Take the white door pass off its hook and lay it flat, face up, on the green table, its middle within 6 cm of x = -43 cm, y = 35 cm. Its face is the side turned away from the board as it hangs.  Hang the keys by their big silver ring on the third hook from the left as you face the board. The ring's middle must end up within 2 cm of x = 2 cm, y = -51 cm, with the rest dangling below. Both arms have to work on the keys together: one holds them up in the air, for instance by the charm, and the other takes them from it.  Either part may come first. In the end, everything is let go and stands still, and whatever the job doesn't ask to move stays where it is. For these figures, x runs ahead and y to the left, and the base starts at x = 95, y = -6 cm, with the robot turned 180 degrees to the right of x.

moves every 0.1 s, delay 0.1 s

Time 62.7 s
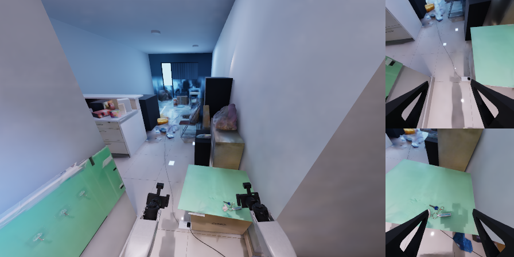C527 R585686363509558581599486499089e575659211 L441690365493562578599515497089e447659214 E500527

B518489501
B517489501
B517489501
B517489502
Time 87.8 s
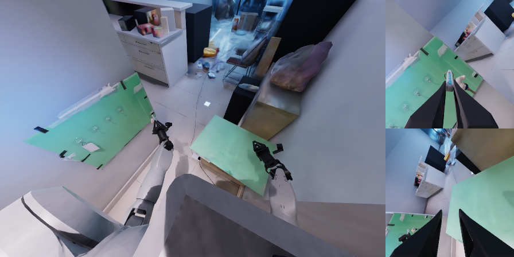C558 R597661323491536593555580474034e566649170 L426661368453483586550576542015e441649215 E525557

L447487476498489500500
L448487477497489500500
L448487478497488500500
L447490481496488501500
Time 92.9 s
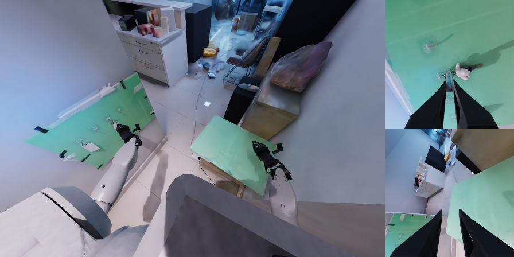C558 R597661323491536593555580474034e567649170 L364660357426505567486597478015e401636214 E525557

hold
hold
hold
hold
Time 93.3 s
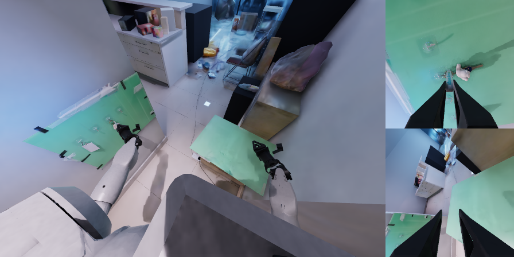C558 R597661323491536593555580474034e567649170 L364660357426505567487597478015e401636214 E525557

hold
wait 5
L499500500500500500531
L499500500500500500531
L500498500500500500521
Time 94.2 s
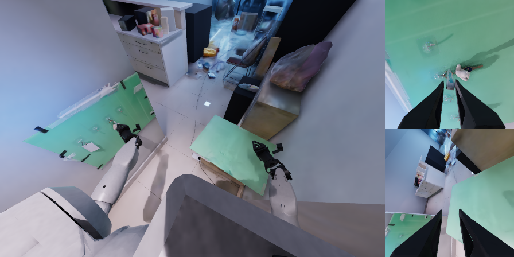C558 R597661323491536593555580474034e567649170 L365661357426506567488597478042e402637214 E525557

L500497501
L500498501
L500498501
L500497501
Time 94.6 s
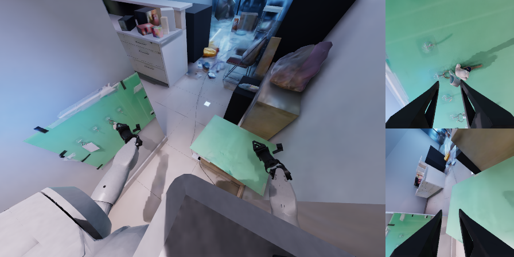C558 R597661323491536593555580474034e567649170 L365661357426506566488597478044e404638214 E525557

L502499499
L505502497
L509506494e527511493
L512509491e537515490
L518516488
L518517488
L515511492e533509492
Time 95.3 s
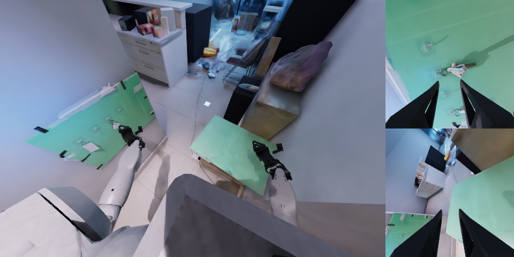C558 R597661323491536593555580474034e567649170 L371666353425506566488597477044e414642211 E525557

L511507493e538511494
L509508493
L511509495
L505502498e519504499
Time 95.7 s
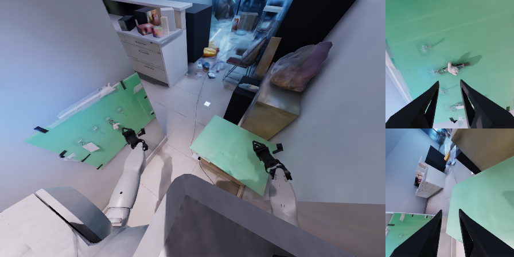C558 R597661323491536593555580474034e567649170 L373668351425506566488597478044e423644209 E525557

Le516503500
L500500498
L504502500
hold
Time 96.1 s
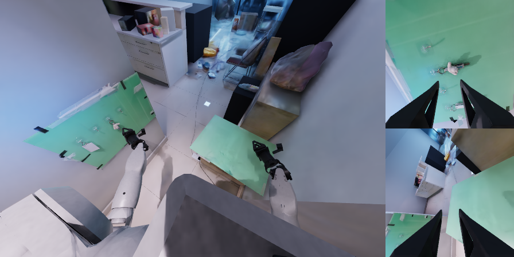C558 R597661323491536593555580474034e567649170 L373668351425505566487597478044e427645209 E525557

hold
hold
L498500496503501497500
L495501491505502493500
L488505479510506488500e523498479
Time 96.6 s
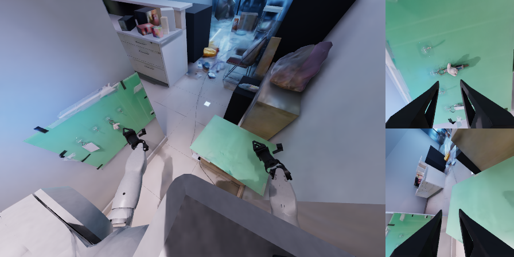C558 R597661323491536593555580474034e567649170 L373668351427507568492598482044e429645207 E525557

L483506472514509486500e518494471
L473514461518508486494
L470516461519508489494
L467515468521502490489
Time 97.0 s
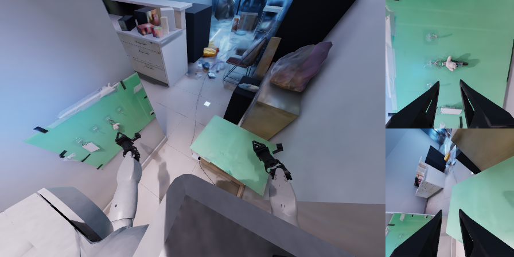C558 R597661323491536593555580474034e567649170 L365669340438499579510599509038e434644200 E525557

L468511476522496489489e501500504
L473510486523492488492e503504515
L478506493523492489500
L479501496523490490500
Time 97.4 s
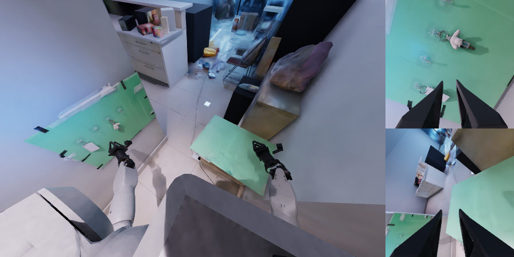C558 R597661323491536593555580474034e567649170 L352674332430486570522589540027e437645202 E525557

L480501495523487490500
L489504497521485489500e522509534
L495506498519484488500e526508536
L498502500517483488500
